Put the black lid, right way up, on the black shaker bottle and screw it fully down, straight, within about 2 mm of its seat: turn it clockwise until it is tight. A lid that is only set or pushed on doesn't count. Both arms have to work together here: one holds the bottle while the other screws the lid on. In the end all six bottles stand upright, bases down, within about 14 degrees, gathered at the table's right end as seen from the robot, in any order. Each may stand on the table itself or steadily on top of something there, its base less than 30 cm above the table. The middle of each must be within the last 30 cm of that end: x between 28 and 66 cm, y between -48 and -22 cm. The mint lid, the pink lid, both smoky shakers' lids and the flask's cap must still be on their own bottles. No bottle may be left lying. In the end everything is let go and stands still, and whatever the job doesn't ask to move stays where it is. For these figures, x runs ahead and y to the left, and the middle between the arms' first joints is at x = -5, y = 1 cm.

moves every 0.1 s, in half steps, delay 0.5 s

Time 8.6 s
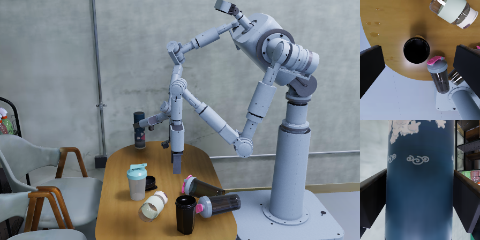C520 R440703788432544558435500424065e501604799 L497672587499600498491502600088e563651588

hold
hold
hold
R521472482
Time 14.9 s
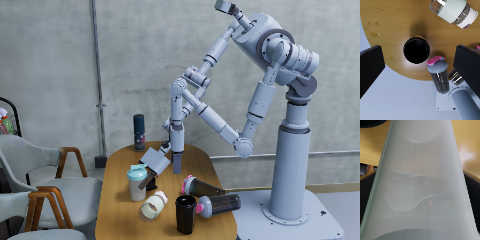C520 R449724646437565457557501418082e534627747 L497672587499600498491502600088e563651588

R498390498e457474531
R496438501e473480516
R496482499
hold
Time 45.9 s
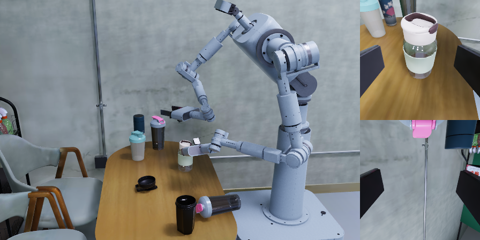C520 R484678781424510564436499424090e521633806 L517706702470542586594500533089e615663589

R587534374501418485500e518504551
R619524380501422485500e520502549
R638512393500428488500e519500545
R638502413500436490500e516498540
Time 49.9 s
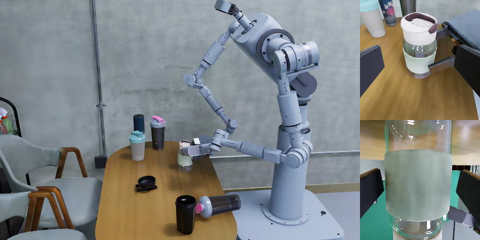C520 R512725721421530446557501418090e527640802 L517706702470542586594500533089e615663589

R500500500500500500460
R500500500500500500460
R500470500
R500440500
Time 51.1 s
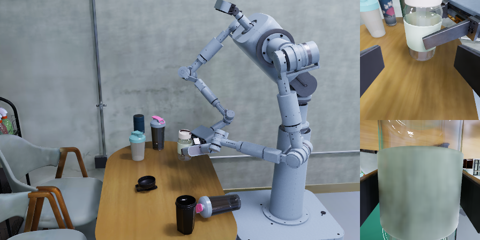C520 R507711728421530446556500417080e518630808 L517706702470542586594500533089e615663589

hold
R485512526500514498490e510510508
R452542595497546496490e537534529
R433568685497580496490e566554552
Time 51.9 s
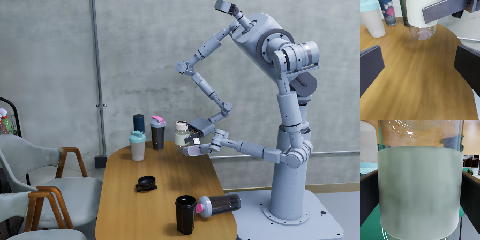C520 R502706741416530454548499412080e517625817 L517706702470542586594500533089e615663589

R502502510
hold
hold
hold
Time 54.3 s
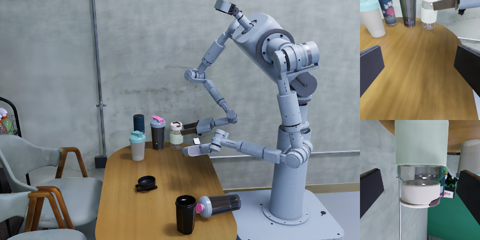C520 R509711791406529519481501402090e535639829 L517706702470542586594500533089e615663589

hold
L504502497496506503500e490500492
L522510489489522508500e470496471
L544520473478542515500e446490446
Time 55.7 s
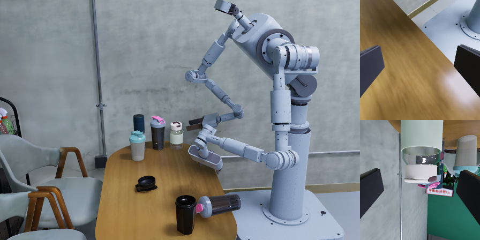C520 R516705789406530518481500402090e536639828 L541717667525573563582518446089e587650561

L500490469498506498500e494486489
L499498496
hold
hold
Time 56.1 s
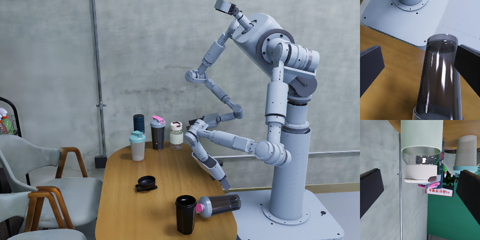C520 R516705789406530518481500402090e536639828 L549712621549584525544501410089e573634544

hold
L500512500500502500500
L500524500
L502528502500502500500e524538528
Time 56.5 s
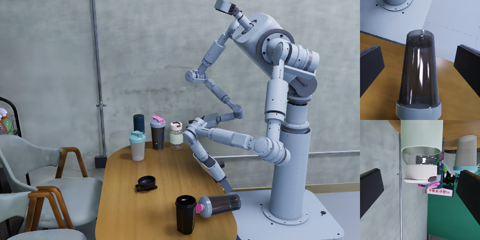C520 R516705789406530518481500402090e536639828 L550711618550583522541500409089e572631541

L502528500e531548534
L501516504
L503516504500502500500
L502524500
L500526500500502500500e515528525
L502528500500504500500e518530529
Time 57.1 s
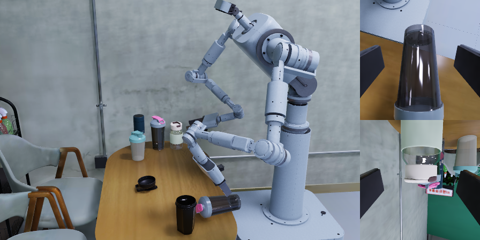C520 R516705789406530518481500402090e536639828 L550715618551584521539500408089e574634544

L503516505
L500516502
L498524498
L498526498
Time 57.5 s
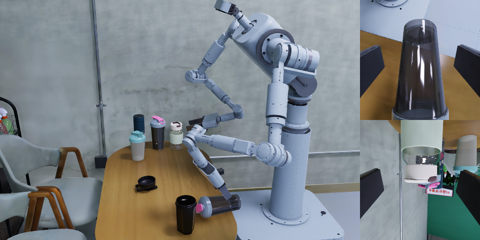C520 R516705789406530518481500402090e536639828 L550720618551584521538500408089e576638547

L498528500
L500520500e507514515
L500518500e509514515
L498526500
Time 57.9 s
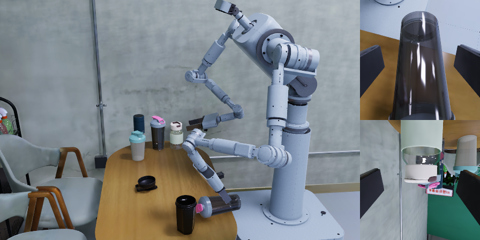C520 R516705789406530518481500402090e536639828 L550724618551584520537500407089e578642551

L500528498
L500528498
L500518500
L500506500500500500460
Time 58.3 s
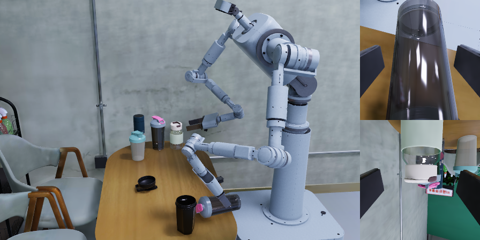C520 R516705789406530518481500402090e536639828 L549729618551584520537500407089e578644553

L500502500500500500460
L500500500500500500460
L500500500500500500460
L500500500500500500460
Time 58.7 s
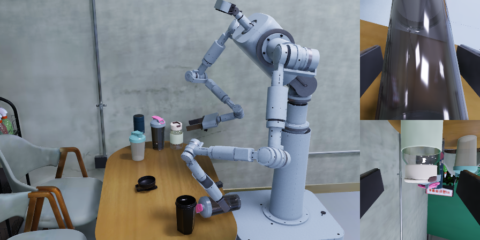C520 R516705789406530518481500402090e536639828 L549735617551584520537500407089e579645555

L500470500
L500440500
L481434526
L457436549
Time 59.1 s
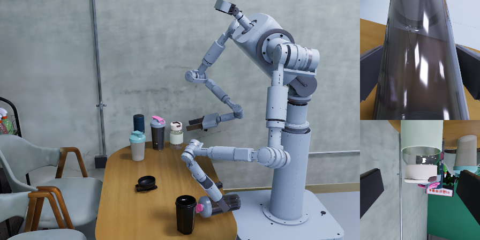C520 R516705789406530518481500402090e536639828 L549735617551584520537500407079e579645555

L445434562e455512550
L449434559e456512556
L450434565
L449434563
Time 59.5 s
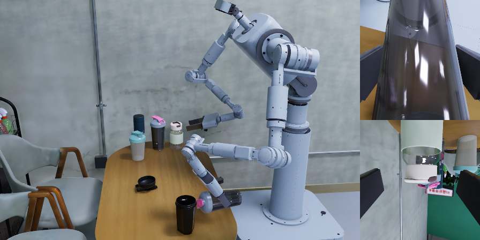C520 R516705789406530518481500402090e536639828 L549728618551583520537499407079e578644555

L447432562
L447432560e454504575
L449434559e460506584
L452434567
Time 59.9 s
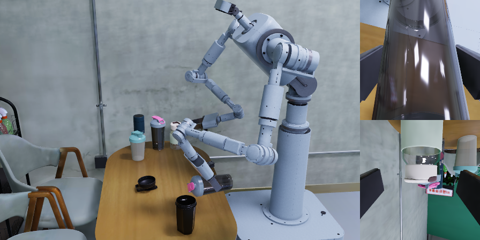C520 R516705789406530518481500402090e536639828 L539714630551583520537499407079e569645564

L449434563
L449434559e453484583
L470460535e479496559
L493488516
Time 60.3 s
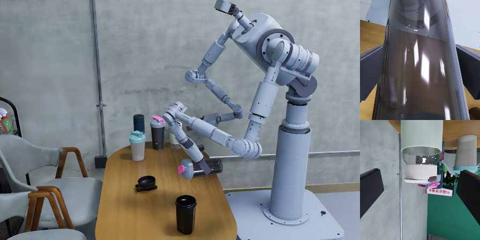C520 R516705789406530518481500402090e536639828 L529700642551583520536500407079e557645576

hold
hold
hold
L496506503e502502500
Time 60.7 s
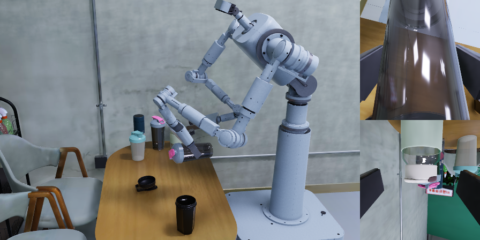C520 R516705789406530518481500402090e536639828 L518686654551584520536500407079e548642590

L489520508502500508490e506504501
L477536519503500516490e514512499
L469554527506500521490e519514502
L455566531508502529490e525520501
L447574531507504535490e529522502
L437576533508508541490e533524502
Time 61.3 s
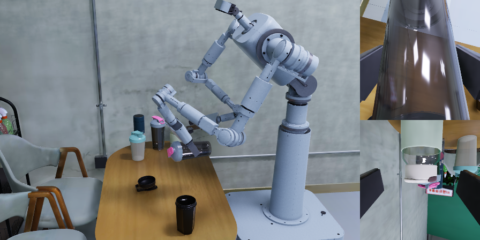C520 R516705789406530518481500402090e536639828 L517687656550584521537501407079e548642593

L431576534507514547490e537526503
L426568535506518552490e540526504
L428558537505524554490e542526504
L429544541501528557490e542524504
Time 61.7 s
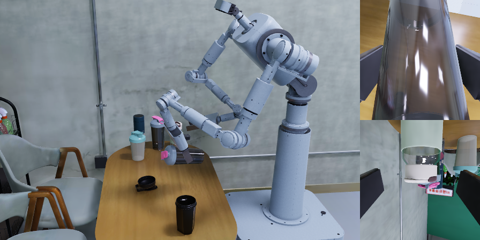C520 R516705789406530518481500402090e536639828 L508699662532591525535513407079e552646593

L436528548502532559490e544524505
L445510552500536559490e544522505
L459496561499538557490e542520506
L474484564497538554490e540518506
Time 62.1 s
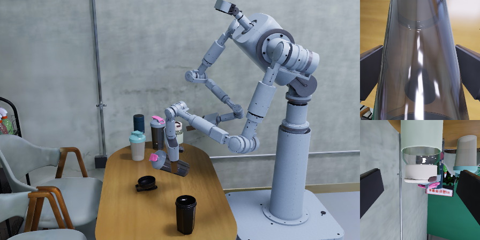C520 R516705789406530518481500402090e536639828 L490714670499596529515529405079e559651594

L486476564496536550490e538516505
L499472566497534546490e536514505
L510472559497530537490e531512504
L514474550498524531490e525508503
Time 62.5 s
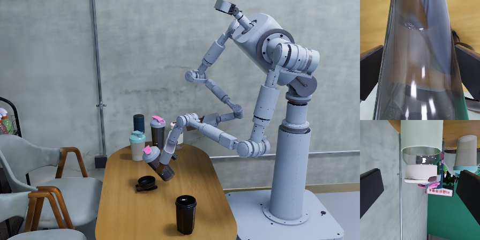C520 R516705789406530518481500402090e536639828 L475718681464586535477528407079e569656595

L512482538498518523490e518506500
L508490521498510513490e510504500
L505496507e504502499
L502500502
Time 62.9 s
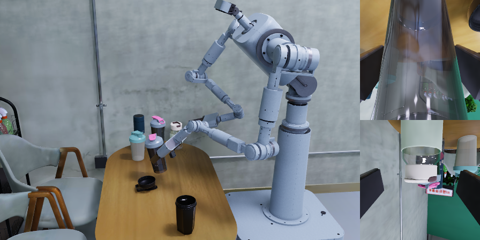C520 R516705789406530518481500402090e536639828 L472712695445570545445510417079e576659596

hold
hold
hold
hold
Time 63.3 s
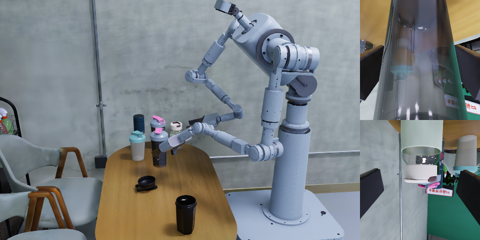C520 R516705789406530518481500402090e536639828 L474708702440562551435500424079e579660596

L500512500
L500524500
L500528500e493496493
L500526500e488496492
L500526500
L500528500
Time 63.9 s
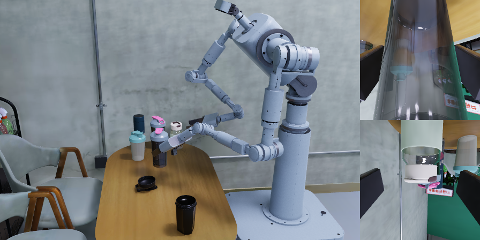C520 R516705789406530518481500402090e536639828 L474708703440561551435500424079e579660596

L500528500
L500526500
L500526500
L502528500
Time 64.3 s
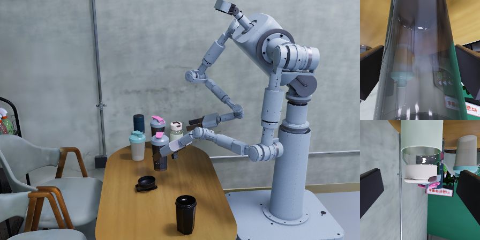C520 R516705789406530518481500402090e536639828 L475714703440562551435500424079e579660596

L502528500
L500526500
L500516500502500498514
L500504500502500498510e493498495
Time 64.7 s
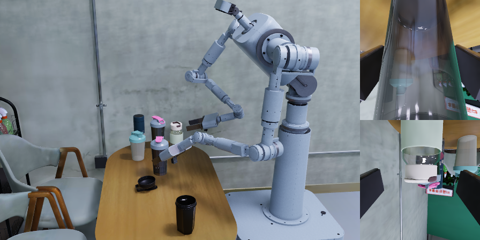C520 R516705789406530518481500402090e536639828 L474720702440562551435499424079e580661597

L502502500500500500506
hold
hold
hold
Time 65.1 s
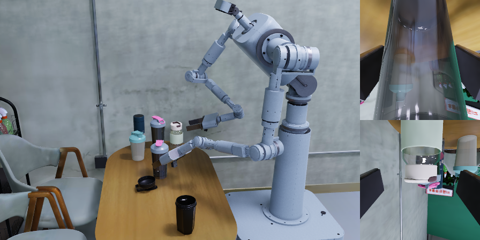C520 R516705789406530518481500402090e536639828 L474725703440561552435500424081e581661599

L521472482
L542444465
L549438458
L549440458
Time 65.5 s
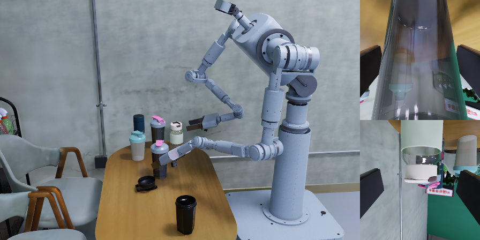C520 R516705789406530518481500402090e536639828 L474725703440561552435501424090e581661598

L549438458
L549438460
L528462478
L507494495
hold
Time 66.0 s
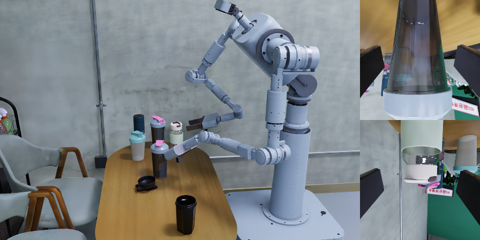C520 R516705789406530518481500402090e536639828 L482714695440561551435500424089e585661588

hold
R495506487500496500500e499502494
R482522451498490498500e498506480
R465540405498484498500e496512460
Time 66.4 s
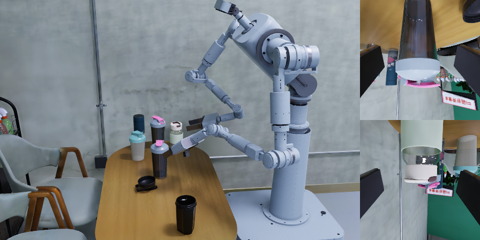C520 R516705789406530518481500402090e536639828 L489704689440561552435500424089e590659579

R451550367498476498500e492516440
R445554338497470496500e490514431
R442550322500470498500e492514422
R444544313500468498500e496512417
R447536317500468498500e496508419
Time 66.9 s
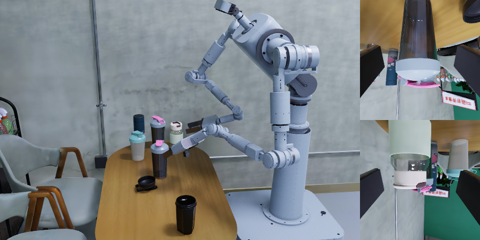C520 R513709782406531513487500401090e535640825 L489704689440561552435500424089e590660579

R456524333500472500500e497504423
R467516358502476500500e499502433
R476508393502482500500e500500451
R486502440500490500500e500500471
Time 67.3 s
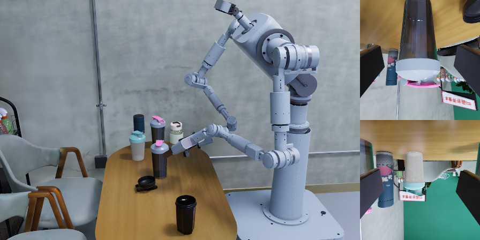C520 R501721746406534491510499400090e534644810 L489704689440561552435500424089e590660579

R496500478e500500488
R499500496
hold
hold
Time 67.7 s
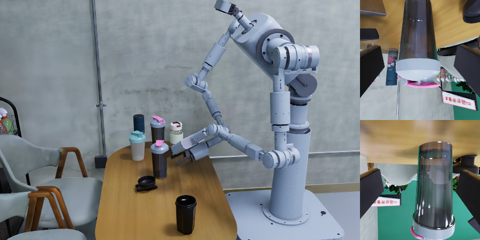C520 R493727712411535472530500405090e534644795 L489704689440561552435500424089e590660579

hold
R489500496
R476502493
R472502493
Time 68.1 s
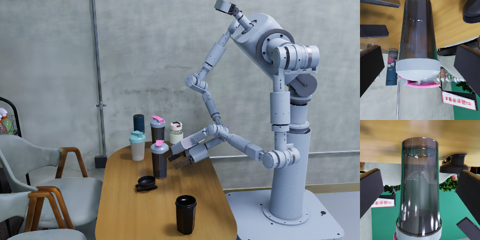C520 R492727707412535469533500406090e534644792 L489704689440561552435500424089e590660579

R474500493
R476502493
R474504491
R474506491
R474506491
R480504494
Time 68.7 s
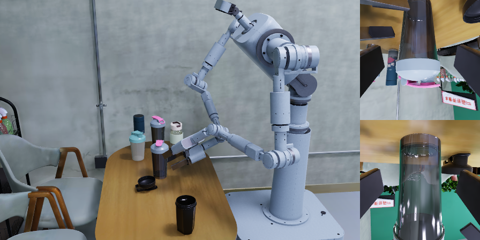C520 R487727705412535469533501406090e533643791 L489704689440561552435500424089e590660579

R480502494
R476504493
R474504491
R474504491
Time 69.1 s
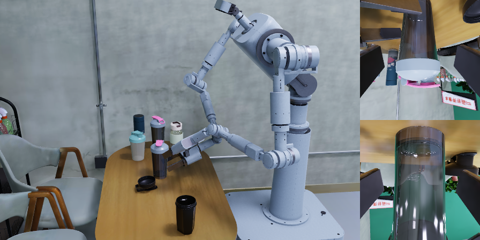C520 R482728704412535469533501406090e532643789 L489704689440561552435500424089e590660579

R480504494
R493502497500500500460
R500500500500500500460
R500500500500500500460
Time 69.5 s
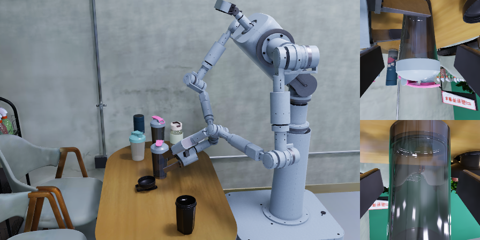C520 R477729702412535469533501406090e531642787 L489704689440561552435500424089e590660579

R500500500500500500460
R500500500500500500460
R500460500
R500460500
